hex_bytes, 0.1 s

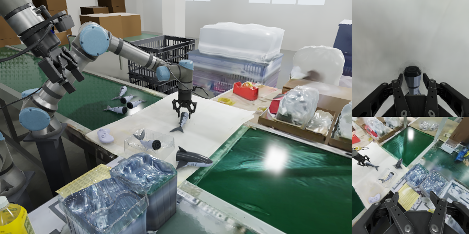R -274 243 638, 48 88 4, 8 0 -100, 88. L 51 654 1232, 0 100 -1, 96 0 -27, 61. Camera 681, 0 47 88, 100 0 0

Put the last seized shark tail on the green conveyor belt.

8008008008008008000008088037F9800800800C66
